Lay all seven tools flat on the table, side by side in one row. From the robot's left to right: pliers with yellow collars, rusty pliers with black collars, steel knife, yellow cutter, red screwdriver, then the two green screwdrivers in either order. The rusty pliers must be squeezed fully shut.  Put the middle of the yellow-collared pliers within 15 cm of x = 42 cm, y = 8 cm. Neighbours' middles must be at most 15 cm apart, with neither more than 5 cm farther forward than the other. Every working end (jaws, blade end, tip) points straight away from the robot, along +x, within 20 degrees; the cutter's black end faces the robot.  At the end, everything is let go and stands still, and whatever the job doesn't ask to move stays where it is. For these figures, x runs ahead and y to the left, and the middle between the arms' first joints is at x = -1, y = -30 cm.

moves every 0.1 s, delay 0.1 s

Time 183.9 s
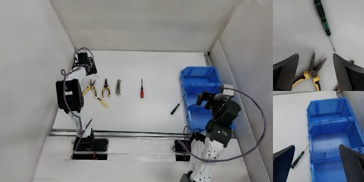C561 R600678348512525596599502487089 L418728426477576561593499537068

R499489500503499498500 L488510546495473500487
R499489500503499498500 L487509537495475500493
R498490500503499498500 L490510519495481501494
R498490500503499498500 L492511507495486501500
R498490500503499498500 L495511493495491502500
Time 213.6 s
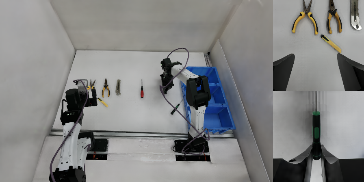C561 R558741391499599513600501506016 L432705358500556583600500500088

R506517495498501498490
R507517494497501498490
R507515495497501498490
R506515495497501498490
R506515495497501498490
R506515495497501498490
R506515495497501498490
R506515495497501498490
R506514495497501498490
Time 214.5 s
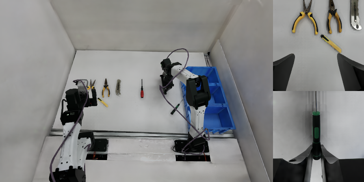C561 R558743391499599513600500506016 L432705358500556583600500500088

R506510496
R504504499
R503502500
R503502500
R503498500500500499505
R503494500
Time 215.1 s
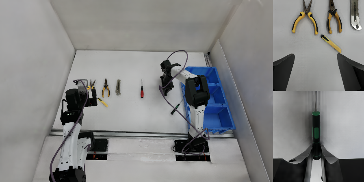C561 R558745389500599511600500506016 L432705358500556583600500500088

R503493500500500499514
R503493500500500499508
R503492500500500499520
R503491501501500499512
R502478501501500500510
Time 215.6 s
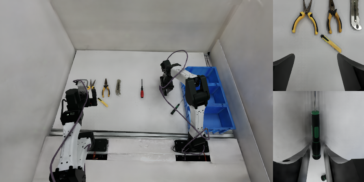C561 R559745389500599510600499506037 L432705358500556583600500500088

R502465501
R502457499502502500500
R502452499505504501500
R506454487510511501500
R510456476514518500500
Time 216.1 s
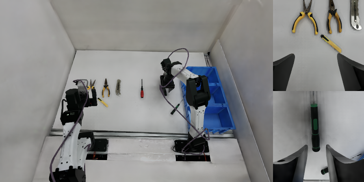C561 R559738388501600510600498503037 L432705358500556583600500500088

R516465458519528498509
R518473452524536497509
R518484451528541495511
R516491455530543493505
R514497466528540492506
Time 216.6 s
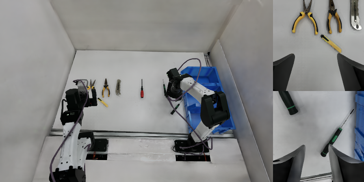C561 R567731363516595526593494465050 L432705358500556583600500500088

R515502473525538492500
R514505487520529493500
R512506494515522495500
R508503503512514497500
R504501506509508498500
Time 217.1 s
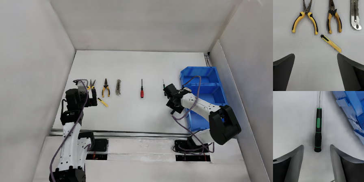C561 R571736353534588534577495436053 L432705358500556583600500500088

R502498506507504499500
R502497505505502499500
R502497503504501498500
R503497502503500498500
R503497501503500498500
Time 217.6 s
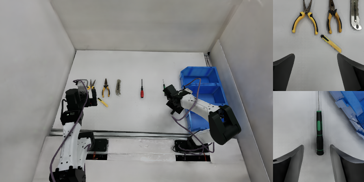C561 R571736354534587536575498433053 L432705358500556583600500500088

R503497501502500498500
R503497501502500498500
R503496501502500498500
R503496501502500498500
R503496501502500498500
R503497501502500498500
R503496501502500498500
R503497501502500498500
R502497501
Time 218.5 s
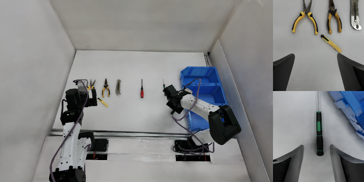C561 R571736354535586537574498433053 L432705358500556583600500500088

R502497501
R502497501
R502497500
R502497500
R501497500
R501497500
R501497500
R501497500
R501498500
R501497500
R501498500
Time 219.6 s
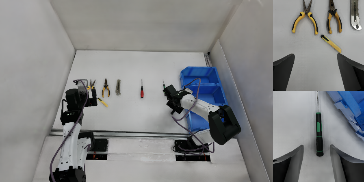C561 R571736354536586537574498433053 L432705358500556583600500500088

R502500499
R503503499
R505505499
R504504500
R502504502
R501505503
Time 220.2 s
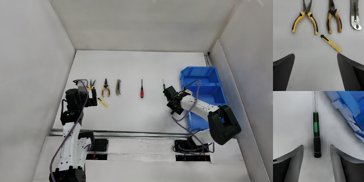C561 R572738353536586537574497433053 L432705358500556583600500500088

R501507503
R501509502
R501507501
R501508501
R502510501
